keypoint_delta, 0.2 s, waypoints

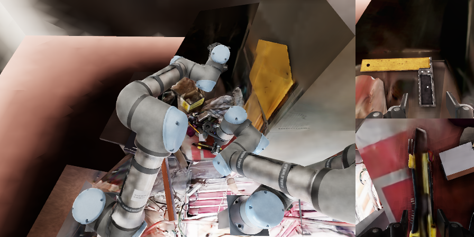R 185 937 381, -12 99 -4, 30 8 95, 42. L 195 817 802, 6 85 52, 100 -3 -8, 54. Camera 960, 0 86 51, 100 0 0

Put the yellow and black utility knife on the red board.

R499509499501500505499500496 L446437480504500501495500502
